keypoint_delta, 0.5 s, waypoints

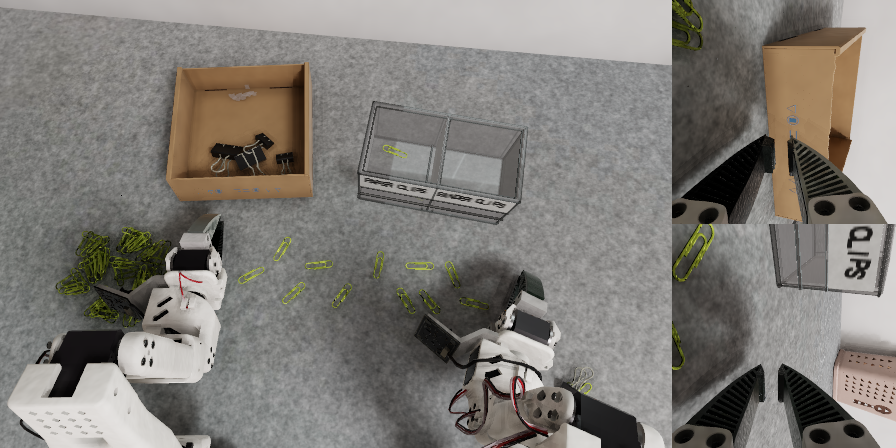R 182 459 94, 37 40 84, 17 -91 37, 10. L -149 458 159, -1 38 92, 0 -92 38, 9. Camera 497, -3 95 31, 100 3 0

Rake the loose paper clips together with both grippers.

R500516499501496502500504499 L500515499499507497499498500
